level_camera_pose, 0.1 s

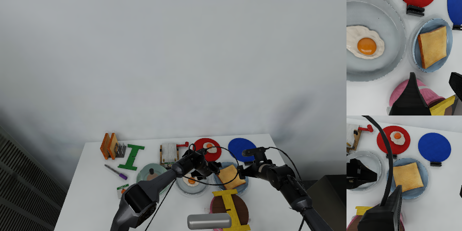R 314 733 402, -5 82 58, 98 -5 17, 94. L 160 823 419, 43 89 15, 89 -45 11, 57. Camera 959, -2 71 70, 100 2 0
R578683350495582558598495517094 L540706355543589515589455511057

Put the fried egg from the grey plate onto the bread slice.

R572687352493585553597493524093 L532703356541588523590456506055
